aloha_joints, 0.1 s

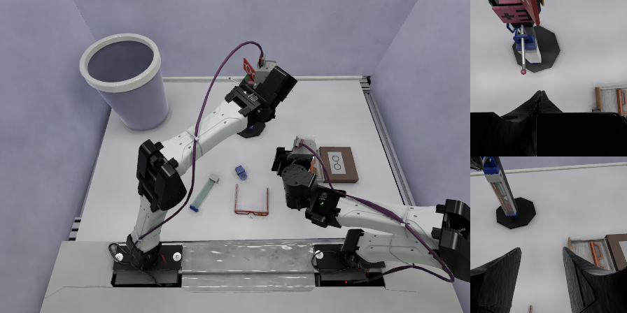R joints 60 66 31 21 61 16, 274 -118 194, 99 -3 -14, -3 -100 -3, 49. L joints -49 120 120 -49 -34 -31, 401 -36 237, 79 -6 -62, -8 -100 -1, 0. Camera -112 42 851, 49 0 -87, -1 -100 0
[-0.863, 2.087, 2.097, -0.853, -0.589, -0.542, 0.00, 1.046, 1.157, 0.532, 0.358, 1.061, 0.280, 0.57]

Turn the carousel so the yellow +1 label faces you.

[-0.848, 2.100, 2.096, -0.841, -0.574, -0.537, 0.00, 1.046, 1.157, 0.532, 0.358, 1.061, 0.280, 0.58]
